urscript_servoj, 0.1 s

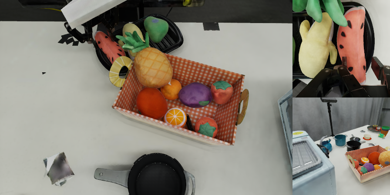R joints 5 13 -2 -156 57 169 98, 377 -10 67, 7 16 -98, 50 -86 -10, 46. Camera 797 104 555, -45 0 -89, 1 100 0
servoj([0.0894, 0.2217, -0.0347, -2.7220, 0.9899, 2.9463, 1.7109])
rq_move(123)

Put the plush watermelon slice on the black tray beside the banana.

servoj([0.0906, -0.1394, -0.1502, -2.8773, 0.5150, 2.7728, 2.1068])
rq_move(122)
